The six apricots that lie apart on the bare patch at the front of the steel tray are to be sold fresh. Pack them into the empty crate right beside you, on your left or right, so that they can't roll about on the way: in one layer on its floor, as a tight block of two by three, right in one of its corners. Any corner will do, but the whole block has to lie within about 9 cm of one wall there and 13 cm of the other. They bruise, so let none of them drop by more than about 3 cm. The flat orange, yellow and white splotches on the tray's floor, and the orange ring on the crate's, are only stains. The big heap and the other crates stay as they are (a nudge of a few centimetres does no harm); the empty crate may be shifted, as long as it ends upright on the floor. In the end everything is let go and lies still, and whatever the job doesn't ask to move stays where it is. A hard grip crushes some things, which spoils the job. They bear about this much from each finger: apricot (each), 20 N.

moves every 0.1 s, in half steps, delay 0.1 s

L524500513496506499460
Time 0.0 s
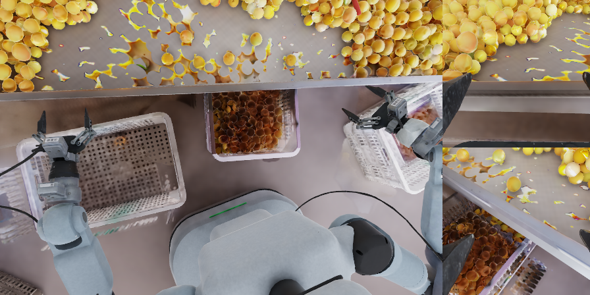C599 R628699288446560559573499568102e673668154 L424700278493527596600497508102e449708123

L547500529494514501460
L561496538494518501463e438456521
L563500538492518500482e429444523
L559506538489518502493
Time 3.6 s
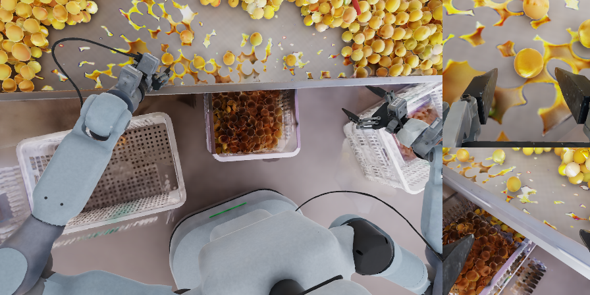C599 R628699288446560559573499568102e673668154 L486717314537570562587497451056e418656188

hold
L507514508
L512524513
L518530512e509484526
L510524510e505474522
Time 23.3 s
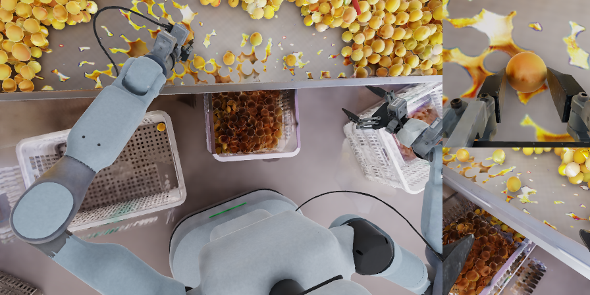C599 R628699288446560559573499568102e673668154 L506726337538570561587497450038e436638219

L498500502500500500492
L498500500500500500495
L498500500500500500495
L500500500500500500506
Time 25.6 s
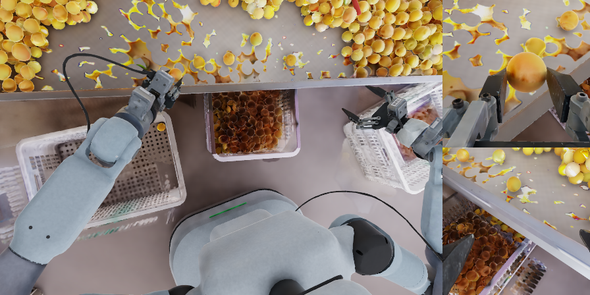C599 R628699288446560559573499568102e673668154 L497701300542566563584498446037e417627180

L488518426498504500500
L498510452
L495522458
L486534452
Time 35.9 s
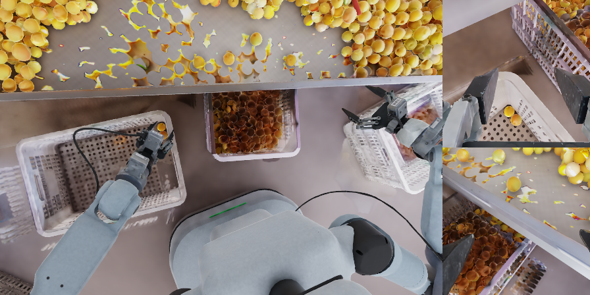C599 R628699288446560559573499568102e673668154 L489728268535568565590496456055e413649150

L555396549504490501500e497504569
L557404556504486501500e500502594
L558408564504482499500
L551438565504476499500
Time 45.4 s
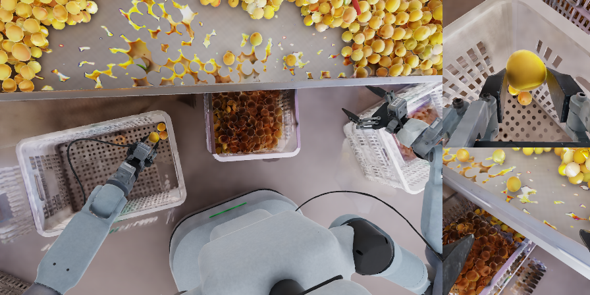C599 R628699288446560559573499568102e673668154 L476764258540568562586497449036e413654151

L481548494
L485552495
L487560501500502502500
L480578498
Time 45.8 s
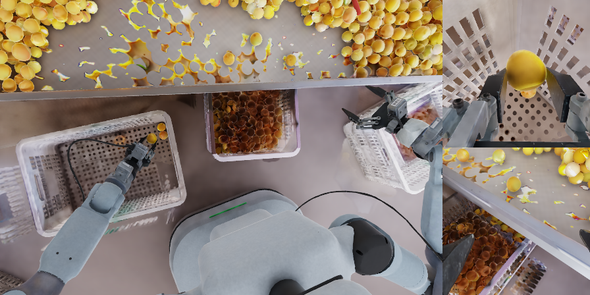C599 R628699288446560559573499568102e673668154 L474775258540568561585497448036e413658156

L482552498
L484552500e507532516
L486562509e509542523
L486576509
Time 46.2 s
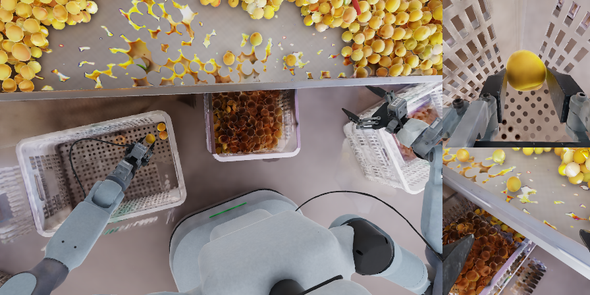C599 R628699288446560559573499568102e673668154 L471787258540569561585497448036e414664162

L487548505
L488548508
L491558514500500500500
L493566515
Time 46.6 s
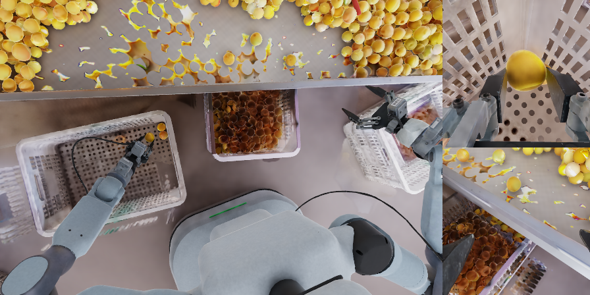C599 R628699288446560559573499568102e673668154 L470798260540569561585497447036e416671167

L485550511498500502500
L488538510
L491530512e512528509
L495528511e511526506
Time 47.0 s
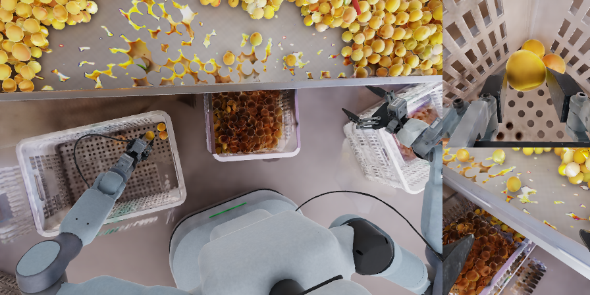C599 R628699288446560559573499568102e673668154 L469808262540569560585497447036e419677173

L496524509
L496518507
L497516505
L497514505
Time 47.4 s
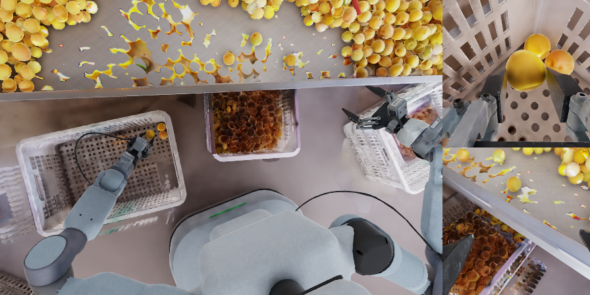C599 R628699288446560559573499568102e673668154 L468812263540570560585497447036e421682175

L498514508
L498512508
L497510505
L498504502
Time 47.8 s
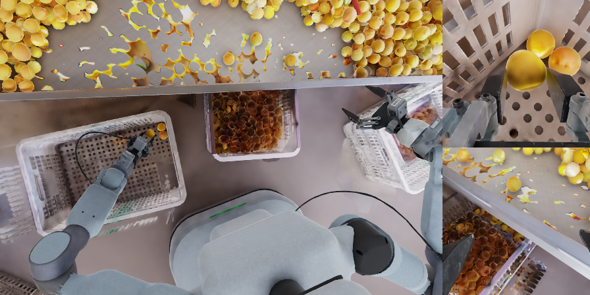C599 R628699288446560559573499568102e673668154 L468815264540570560585497447036e422684176

hold
hold
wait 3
L504512509
L507524514
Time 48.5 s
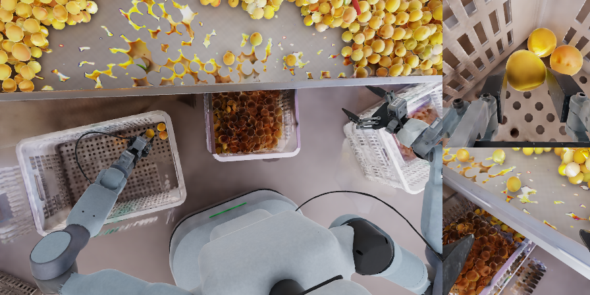C599 R628699288446560559573499568102e673668154 L468816264540570560585497447036e423684177

L507528514
L500524508
L497514505
L503510507
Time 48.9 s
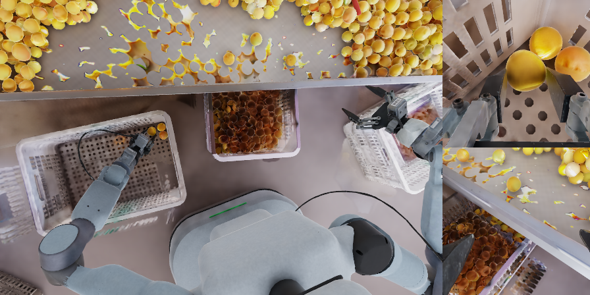C599 R628699288446560559573499568102e673668154 L469820267540569560585497447036e426688180

L506508510
L508508510
L507510508
L505510507
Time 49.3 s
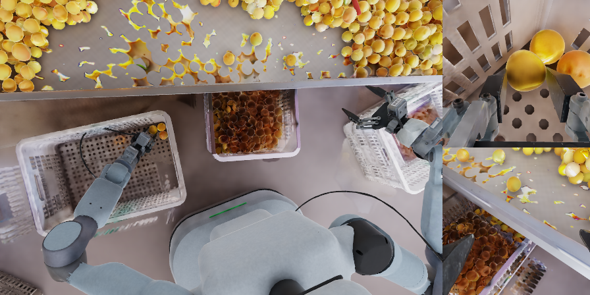C599 R628699288446560559573499568102e673668154 L471822269540569560585497447036e427689181

L503506505
L502502502
L500502500500500502514
L500502500500500502506
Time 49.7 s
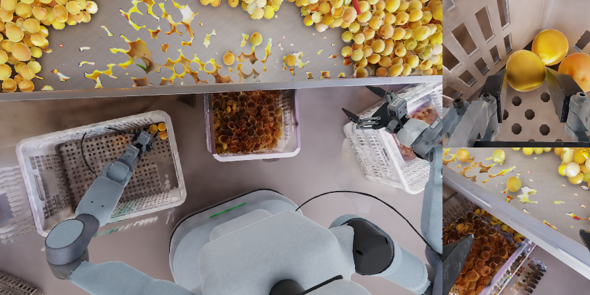C599 R628699288446560559573499568102e673668154 L471822270540569560585497447038e428690182

hold
hold
hold
hold
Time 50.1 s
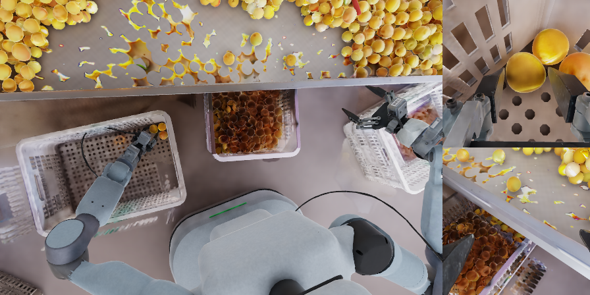C599 R628699288446560559573499568102e673668154 L471823270539570560585497447043e427690182

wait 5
L495482493
L491464486
L483434474500500500513
L485412466500500500513
L496392462500500498510
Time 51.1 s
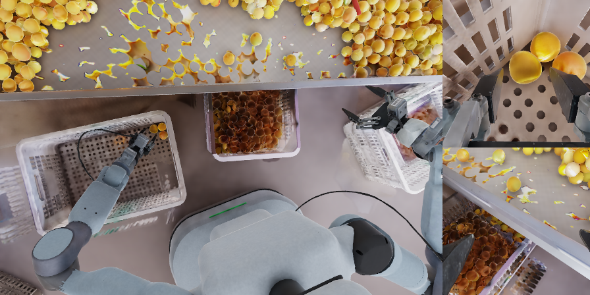C599 R628699288446560559573499568102e673668154 L468814266539570560585498447049e422683176

L511384461
L518380463e473434410
L521380468503500497500e482440406
L529376482503500495500
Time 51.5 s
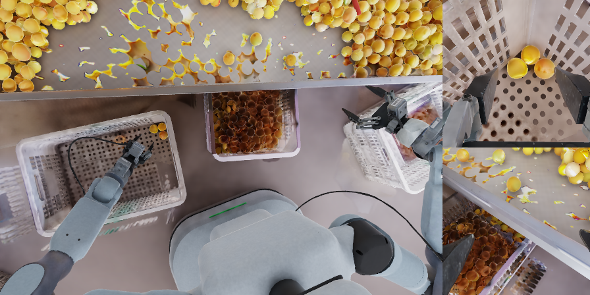C599 R628699288446560559573499568102e673668154 L467792257538571559585498447055e415668161

L537376492
L540374513502504498500
L545376520
L547376529
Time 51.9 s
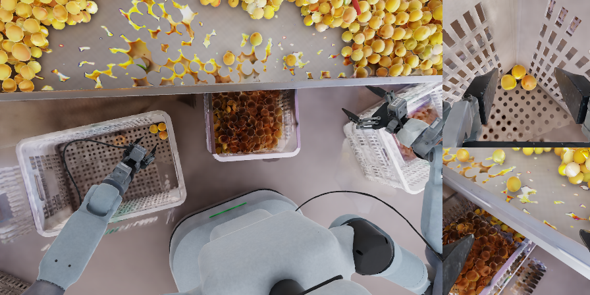C599 R628699288446560559573499568102e673668154 L473769256539571559585497447055e414658149

L548380531
L549384537502504498500
L548386541502504500500
L548386543500504500500e499506516
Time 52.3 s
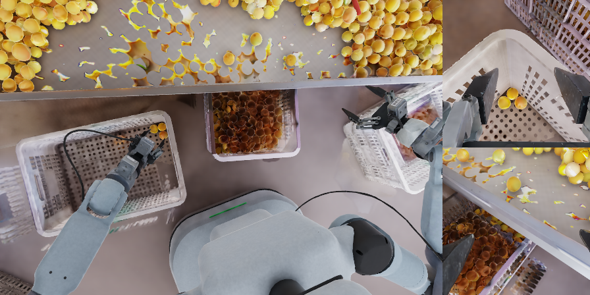C599 R628699288446560559573499568102e673668154 L481747262540571558584497446055e414654147

L551386546e498510528
L553390548502504500500
L553394548
L555396555
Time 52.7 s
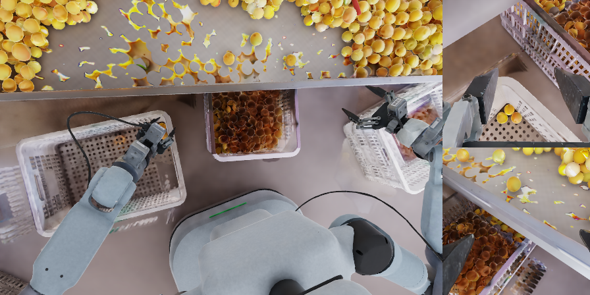C599 R628699288446560559573499568102e673668154 L491727270541572556583496445055e413654154

L557402558502502500500
L562412563500500502500
L558420570e514414614
L551448566502498502500
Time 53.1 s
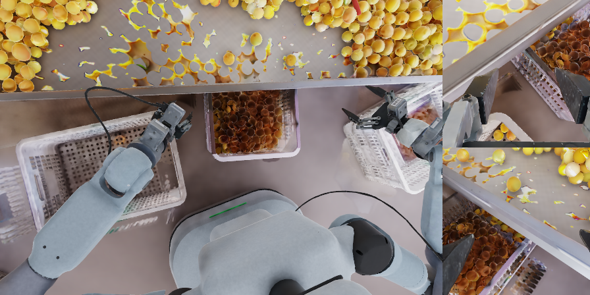C599 R628699288446560559573499568102e673668154 L504708281541572555583496444055e414648172

L544470563502496500500
L543484555500494500500
L532484540e523456554
L532496540500496500500e527450553
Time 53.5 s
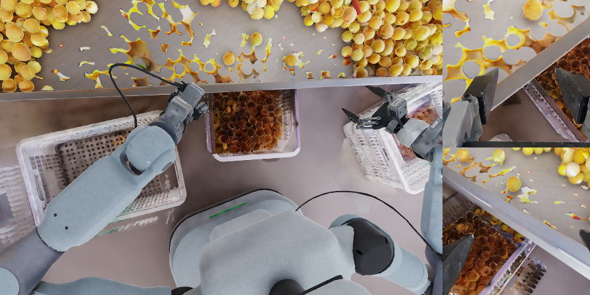C599 R628699288446560559573499568102e673668154 L514703292539572557584497446055e418641190

L532510548
L547514555500496500500
L528510541
L531518537498496500500e538464551
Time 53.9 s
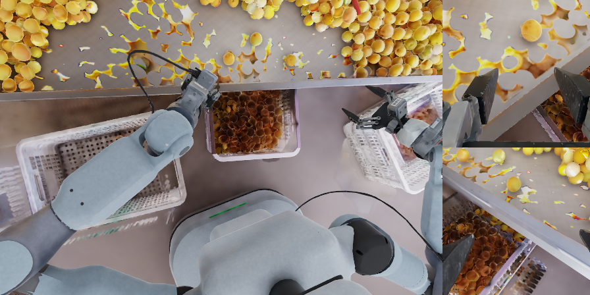C599 R628699288446560559573499568102e673668154 L522704301538573557585498447055e425635202

L537522547498494502500e548456562
L536524549
L524518540498496502500
L517520532e533482534
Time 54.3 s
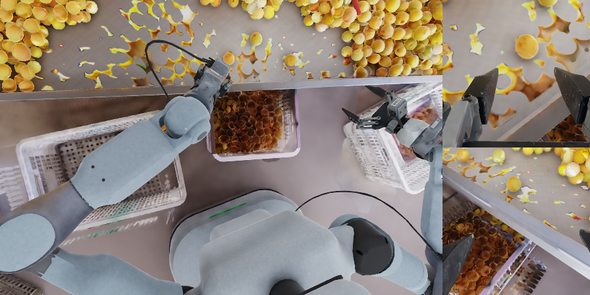C599 R628699288446560559573499568102e673668154 L530708309536574557586498449055e433630213

L517520526e534474530
L511518523498498502500
L508514518
L509510516
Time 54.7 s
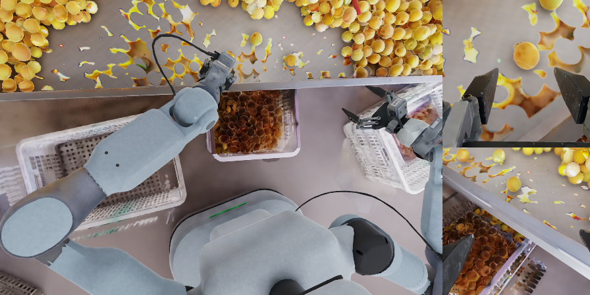C599 R628699288446560559573499568102e673668154 L534712313535575557587498450055e439627219

L506512511e521482515
L508510512498498500500e524476513
L506508511
L505506513
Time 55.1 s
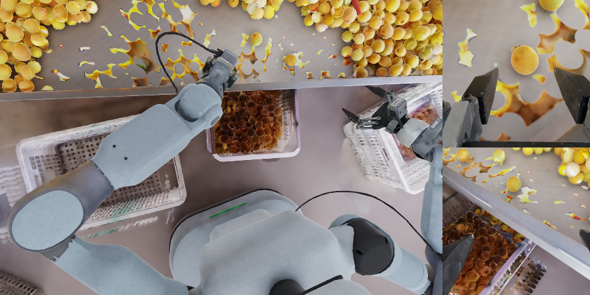C599 R628699288446560559573499568102e673668154 L535714315534576556587498450055e442624222

L504508509
L503504507e513488507
Le509486504
L499498504
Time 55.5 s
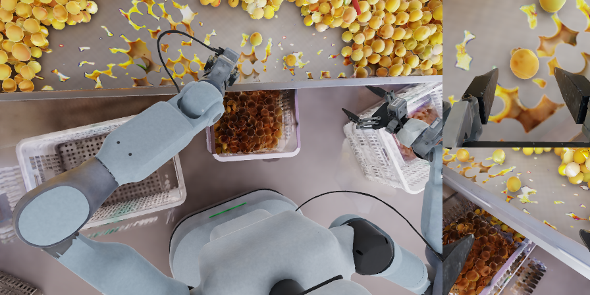C599 R628699288446560559573499568102e673668154 L536715316534576556587497451055e444624223

hold
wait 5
L505518507
L508532512
L508540510
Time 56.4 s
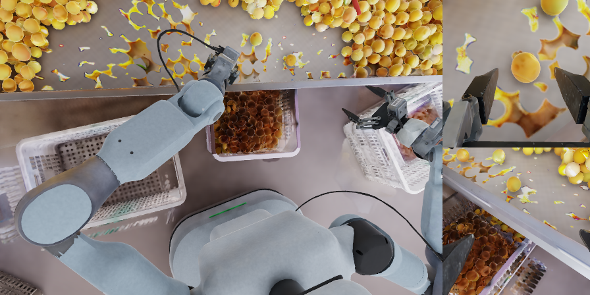C599 R628699288446560559573499568102e673668154 L537716318534575556587497451055e445624224

L504530509
L504522509500500502495
L502518509500500502495
L502516509500500502494
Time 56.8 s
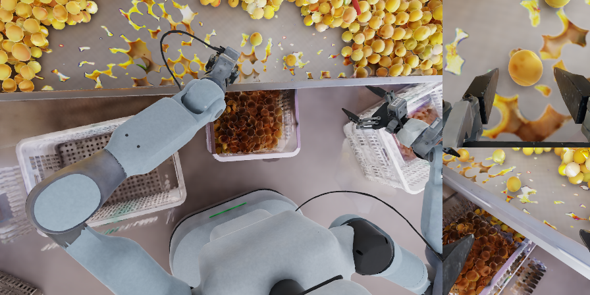C599 R628699288446560559573499568102e673668154 L538722319534576556587497451053e448627227

L502514509
L503514507
L503514507
L501514506
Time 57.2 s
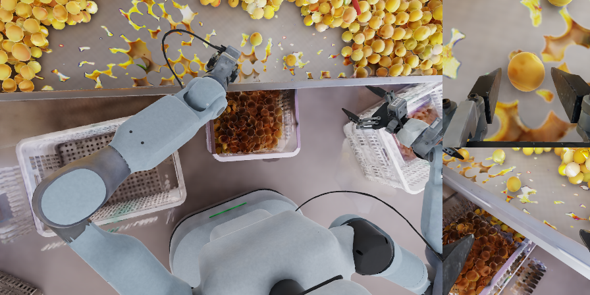C599 R628699288446560559573499568102e673668154 L539724321534576556587497451049e449629228

L501508504500500500495
L500502502500500500495
L500500500500500500492
L500500500500500500492
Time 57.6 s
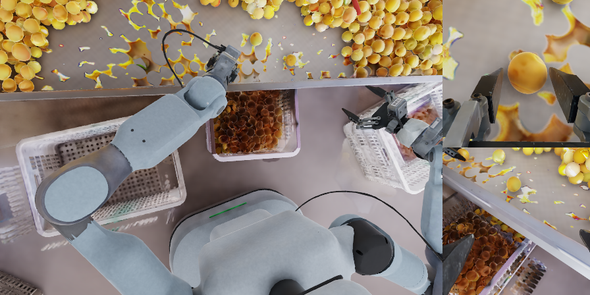C599 R628699288446560559573499568102e673668154 L539726321534576556587497451045e450629229

L500500500500500500492
L500500500500500500492
L500500500500500500492
L500500500500500500492
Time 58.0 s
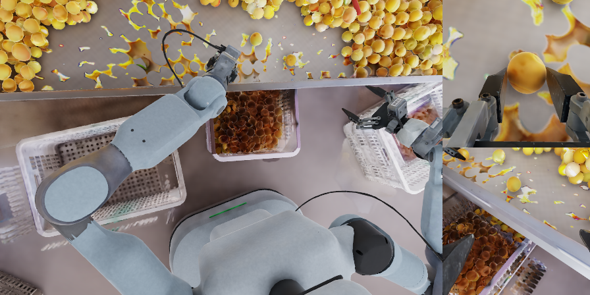C599 R628699288446560559573499568102e673668154 L539726321534576556587497451036e450629229

L500500500500500500495
L500500500500500500495
L500500500500500500506
hold
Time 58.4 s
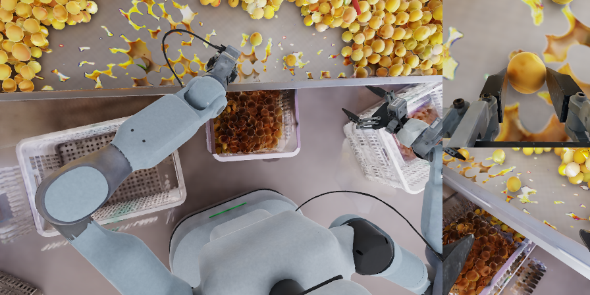C599 R628699288446560559573499568102e673668154 L539726321534576556587497451036e449629229

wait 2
L495482493
L491462486
L483430474
L479410465
L464406449507502497500
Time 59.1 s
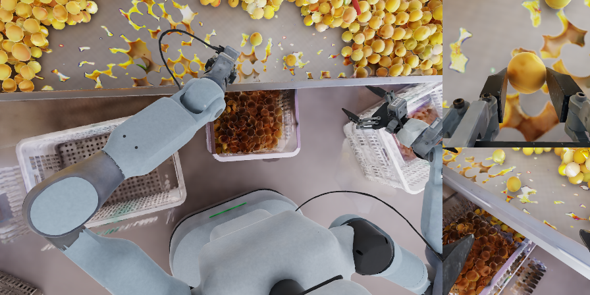C599 R628699288446560559573499568102e673668154 L536717318534576555587496452036e445625224

L454412439509502496500
L451448434507504497500
L461470436507506497500
L459486436505506497500
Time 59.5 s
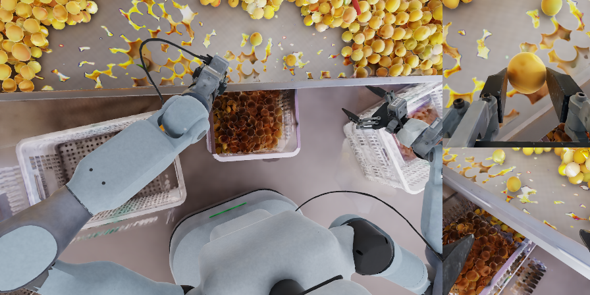C599 R628699288446560559573499568102e673668154 L527703307536572559587497450036e434618209

L475490458
L474492460502504498500
L464494449504506499500e468496433
L450496440e461500416
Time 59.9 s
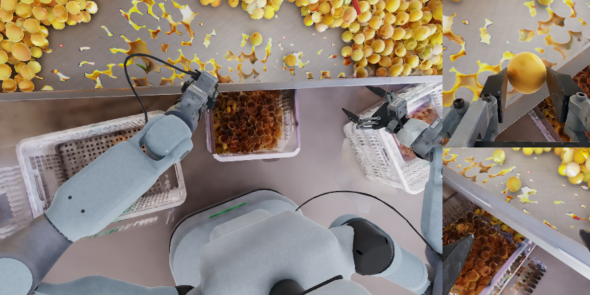C599 R628699288446560559573499568102e673668154 L520701298539570560585497448036e426619198

L472498459
L472506461502504498500
L462514451502506498500
L449522442500502498500
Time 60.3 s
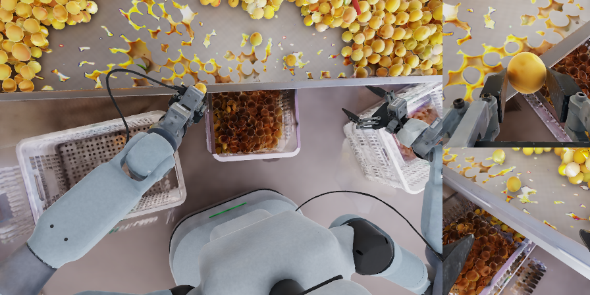C599 R628699288446560559573499568102e673668154 L512701289541569560584497446036e420620185

L474512461
L477524466500502498500
L469534463e487516448
L457548454500500498500e487524438
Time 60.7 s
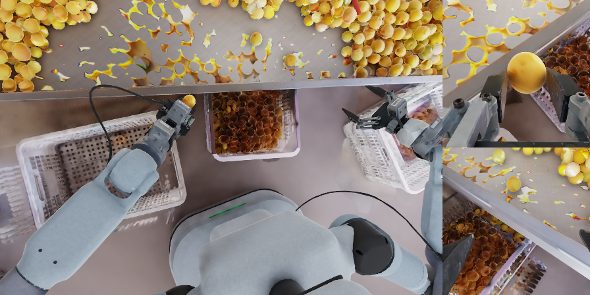C599 R628699288446560559573499568102e673668154 L505705282543567560583497444036e416625173

L474530468
L477534473
L474544470
L465560462
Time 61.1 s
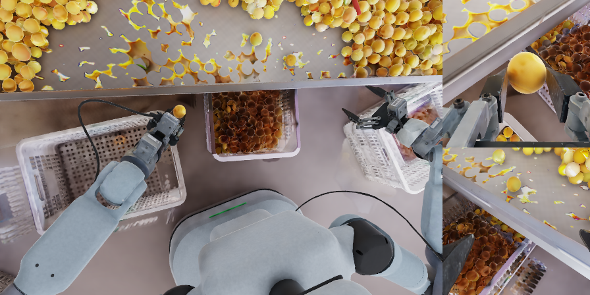C599 R628699288446560559573499568102e673668154 L499712276543567561583498444036e414629164

L479540473
L480540477
L475548476
L466566468
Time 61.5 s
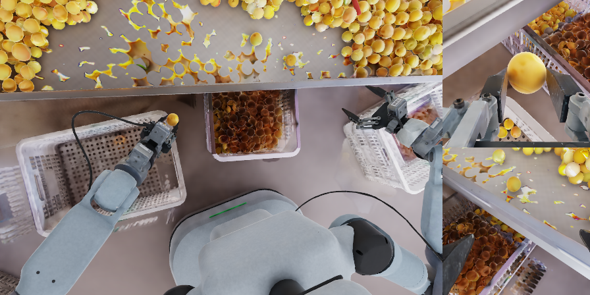C599 R628699288446560559573499568102e673668154 L494721270543567561583498444036e413634157

L478544481
L480544481
L476552480e498526483
L467570472496498501500e498530481
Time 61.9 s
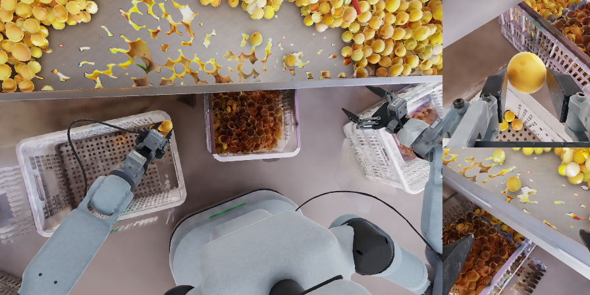C599 R628699288446560559573499568102e673668154 L489731266543567561583498444036e413637154

L479546483
L480542487
L477552485500498500500
L469572475
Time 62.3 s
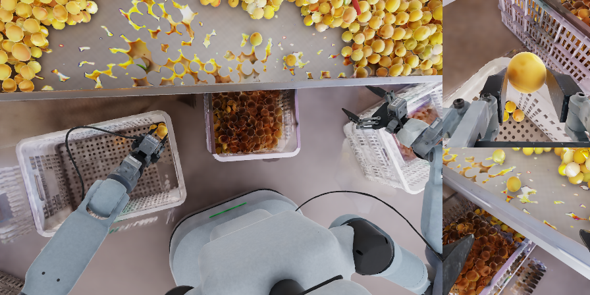C599 R628699288446560559573499568102e673668154 L484741263543567560583497444036e413641152

L479548483
L479548485
L480556487
L472576479498498502500
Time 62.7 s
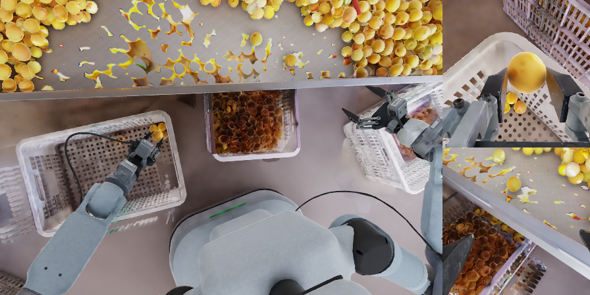C599 R628699288446560559573499568102e673668154 L480751260543567561583497445036e413643153

L479552485e498518508
L482550488497498503500e500522510
L483558492
L478572487
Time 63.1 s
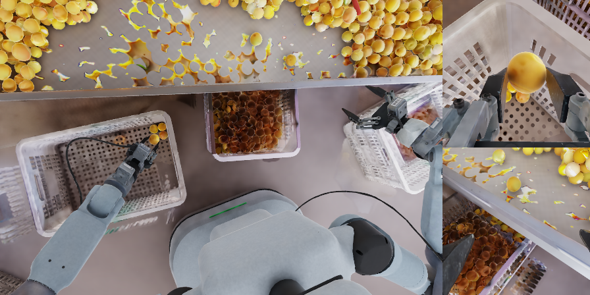C599 R628699288446560559573499568102e673668154 L477763257541568560584497446036e412646157

L482552490498498502500
L484554490
L487560495498498502500
L480576489
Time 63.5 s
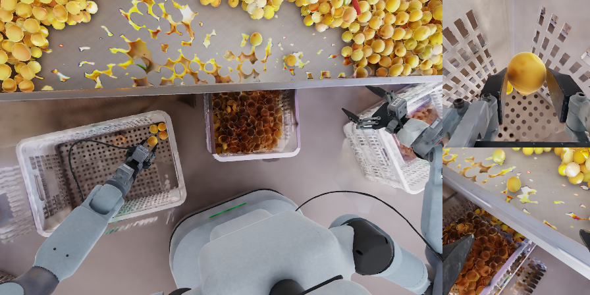C599 R628699288446560559573499568102e673668154 L474774255541569560584497446036e412650163

L485552493e503528515
L487554495e505532515
L489562502498500502500
L486576497
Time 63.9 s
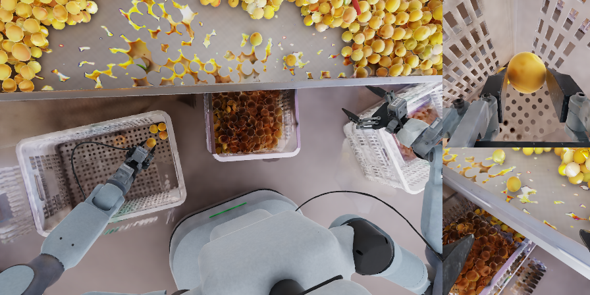C599 R628699288446560559573499568102e673668154 L472786254540570559585497447036e413656169

L488550499
L488552499497498503500
L490560506
L493566505498500502500e516550522
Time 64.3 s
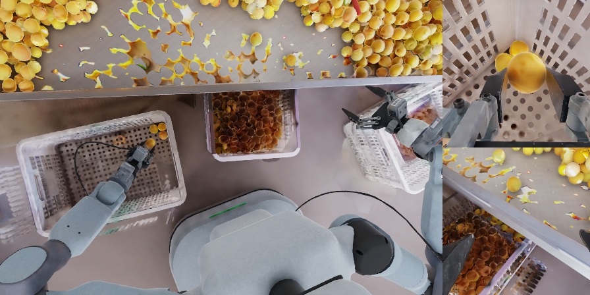C599 R628699288446560559573499568102e673668154 L471797254539571558585497447036e415663176

L489552502e512540509
L493542503
L499534506500500502500
L497532503
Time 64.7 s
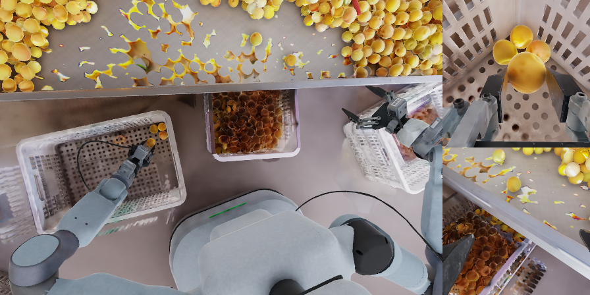C599 R628699288446560559573499568102e673668154 L470807254539572557585497447036e418670179

L495524505
L495520503
L499516504498500502500
L501514504
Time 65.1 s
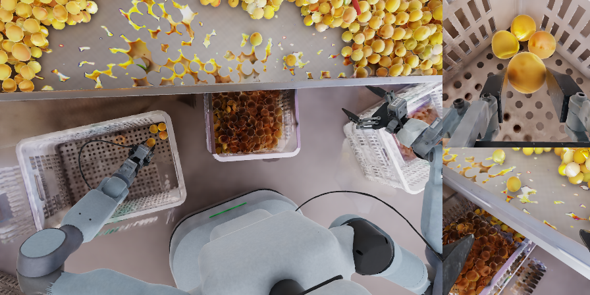C599 R628699288446560559573499568102e673668154 L469812255538573557585497447036e420674182

L501514504
L498516502
L498512500
L499504504
